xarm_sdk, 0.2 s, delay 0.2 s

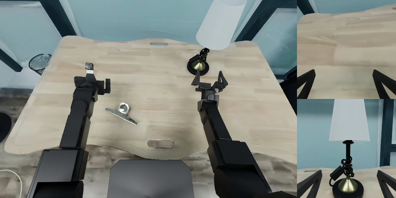R 630 -264 144, 93 -11 36, -12 -99 0, 98. L 607 273 110, 84 11 -53, 3 -99 -15, 100. Base. Camera 219 24 625, 48 0 -87, 0 -100 1
right.set_servo_cartesian([630.2, -264.2, 144.3, 0.2, -69.0, 172.9])
right.set_gripper_position(829)
left.set_servo_cartesian([607.0, 273.3, 109.9, -163.9, -56.4, -11.9])
left.set_gripper_position(847)
base.move(0.0, 0.0, 0.0)

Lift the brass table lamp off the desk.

right.set_servo_cartesian([630.2, -264.2, 144.2, 0.3, -69.0, 172.8])
left.set_gripper_position(845)
base.move(19.5, -2.2, 0.0)
